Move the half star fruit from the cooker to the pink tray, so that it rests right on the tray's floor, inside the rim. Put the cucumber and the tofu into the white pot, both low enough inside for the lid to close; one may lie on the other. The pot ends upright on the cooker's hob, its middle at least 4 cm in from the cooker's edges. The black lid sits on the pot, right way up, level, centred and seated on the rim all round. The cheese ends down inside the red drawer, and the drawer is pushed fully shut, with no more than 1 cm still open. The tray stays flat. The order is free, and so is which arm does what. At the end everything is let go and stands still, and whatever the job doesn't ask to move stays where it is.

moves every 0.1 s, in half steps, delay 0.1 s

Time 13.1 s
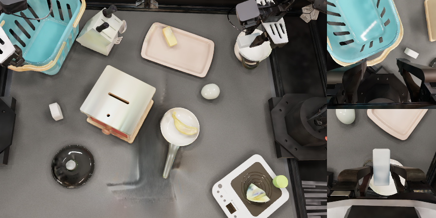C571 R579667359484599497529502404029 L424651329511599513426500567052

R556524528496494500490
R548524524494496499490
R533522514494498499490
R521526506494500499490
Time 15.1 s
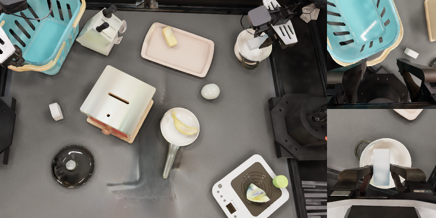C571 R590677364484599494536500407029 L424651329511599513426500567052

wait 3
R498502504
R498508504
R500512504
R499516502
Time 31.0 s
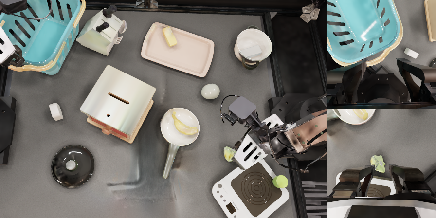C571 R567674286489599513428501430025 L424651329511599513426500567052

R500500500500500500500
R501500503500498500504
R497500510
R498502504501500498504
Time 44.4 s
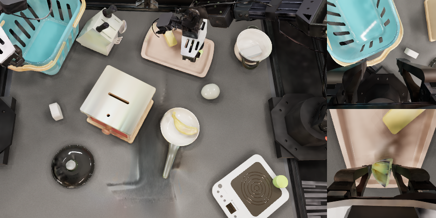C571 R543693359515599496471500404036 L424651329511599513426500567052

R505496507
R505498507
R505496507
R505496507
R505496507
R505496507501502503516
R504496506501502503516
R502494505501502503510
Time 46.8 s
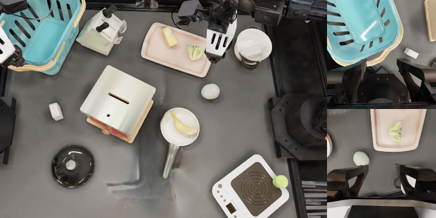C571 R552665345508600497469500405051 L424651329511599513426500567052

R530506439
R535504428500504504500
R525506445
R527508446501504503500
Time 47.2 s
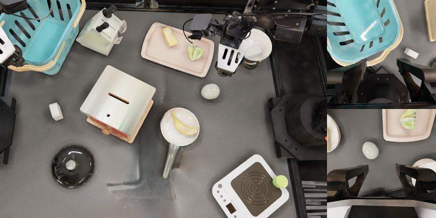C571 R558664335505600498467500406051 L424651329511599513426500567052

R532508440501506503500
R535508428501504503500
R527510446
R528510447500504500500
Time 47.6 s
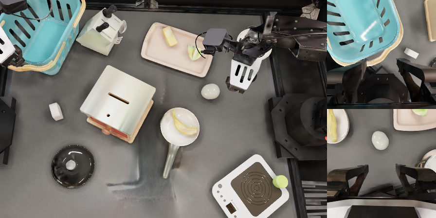C571 R563663324502600499465500406051 L424651329511599513426500567052

R532510440502506501500
R537508429501504503500
R528508449
R529510450501502498500
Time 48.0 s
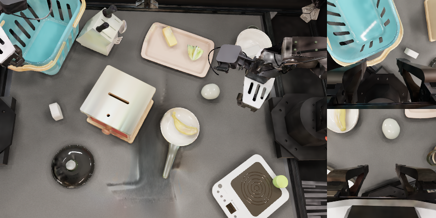C571 R569663314498600500463499407051 L424651329511599513426500567052

R533510443503506499500
R537508429502504501500
R528510449
R528510452504500497500
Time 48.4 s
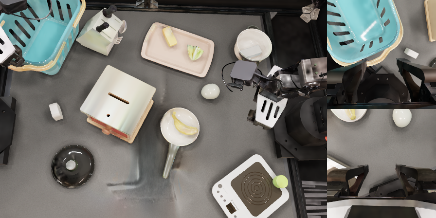C571 R574663303494600501461498408051 L424651329511599513426500567052

R534510445504504497500
R539510435505502498500
R531510451
R525510459504500497500
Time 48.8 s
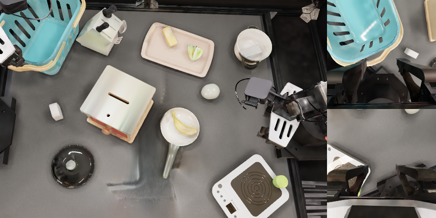C571 R580663293492600502459498409051 L424651329511599513426500567052

R521510466
R520510468506502496500
R516510472506502496500
R512510479506500496500
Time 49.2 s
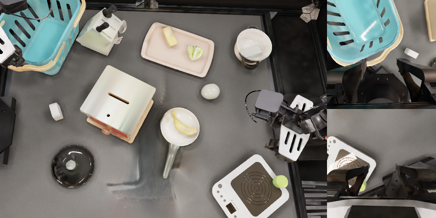C571 R583662286490599502458497409051 L424651329511599513426500567052

R510510485506502496500
R508510488506502496500
R508510488506502496500
R508512488507500495500
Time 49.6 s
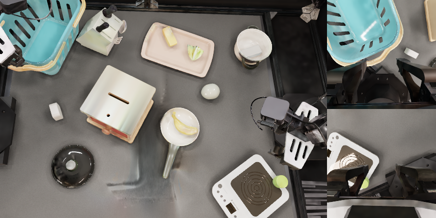C571 R585662283489599502458497409051 L424651329511599513426500567052

R508512488507502495500
R504512496507502495500
R501510498506500496500
R499512502507502495500
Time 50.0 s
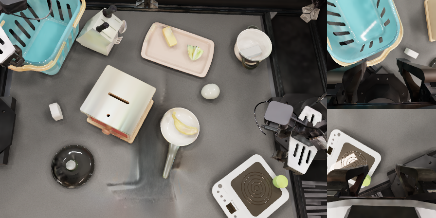C571 R586662281488599502458497409051 L424651329511599513426500567052

R499510502506502496500
R501512503505502494500
R501512503505500494500
R499508502504500496500
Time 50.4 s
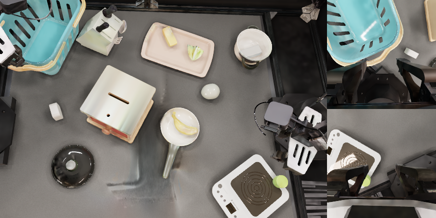C571 R586663281489599503457498410051 L424651329511599513426500567052

R500506504
hold
hold
hold
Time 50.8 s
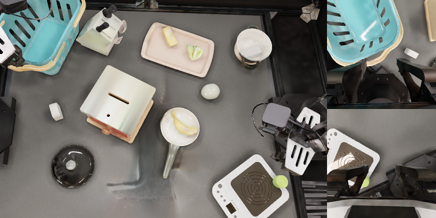C571 R587664281491599505457500410051 L424651329511599513426500567052

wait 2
R509500482502502501500
R518498464501502503500
R530502439502500505500
R535506428501500507500
R536506422501498507500
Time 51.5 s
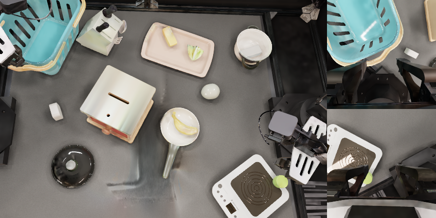C571 R590665276490599508454502411051 L424651329511599513426500567052

R529524427498498508500
R523540436499498506500
R519546447
R514534471
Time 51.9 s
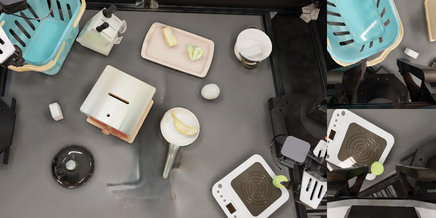C571 R595670264486599509454501411051 L424651329511599513426500567052

R512534486
R506538492499500502500
R505532494
R506528496
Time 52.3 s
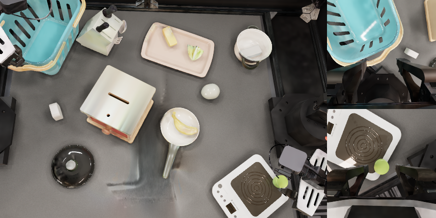C571 R596676261485598509454501411051 L424651329511599513426500567052

R505526498
R505524498
R505514498
R504512500
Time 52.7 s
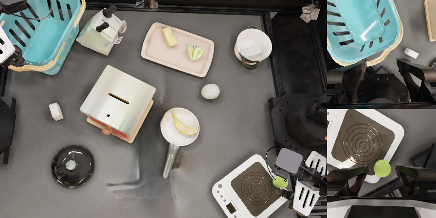C571 R596681261485598509454501411051 L424651329511599513426500567052

R504514500
R505516498
R505518498
R504512500
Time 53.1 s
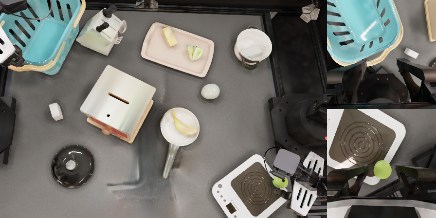C571 R596683261485598509454501411051 L424651329511599513426500567052

R504508500
R504504500
R504502502
R504500500
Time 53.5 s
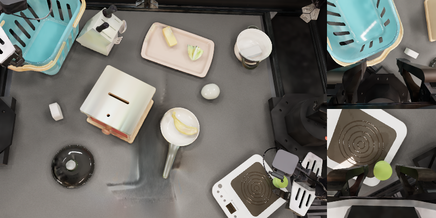C571 R596684261485598509454501411051 L424651329511599513426500567052

R504500500
hold
hold
hold
hold
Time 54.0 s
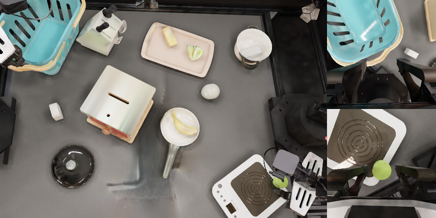C571 R597685261485598509454501411051 L424651329511599513426500567052

R500498500497500501492
R500500500500500500492
R500498500500500500484
R500500500500500500484
R500500500500500500484
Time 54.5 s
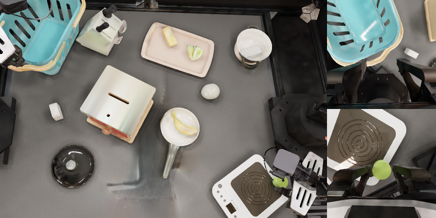C571 R597684261484598508454500411035 L424651329511599513426500567052

R499498497500500500484
R500500500500500500484
R500500500500500500484
R501500498500500500492
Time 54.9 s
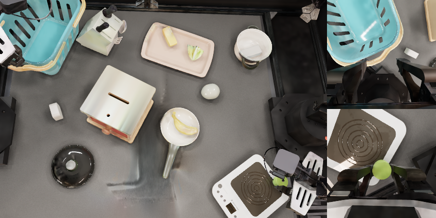C571 R597684261484598508454500411029 L424651329511599513426500567052

R500500500500500500492
R500500500500500500492
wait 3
R498476504
R497454510500502500490
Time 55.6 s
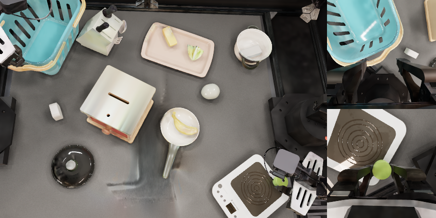C571 R597684261484598508454500411029 L424651329511599513426500567052

R495450533500508500490
R491458554497512501490
R489466572498516499490
R493482564501514498490
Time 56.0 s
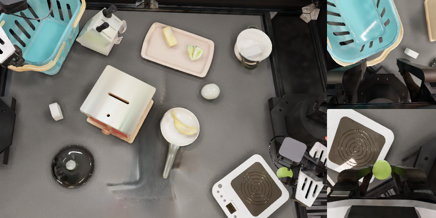C571 R597676267484598508451500413029 L424651329511599513426500567052

R496492567503514499490
R495496573503514499490
R493496586503518499490
R495500569503514499490
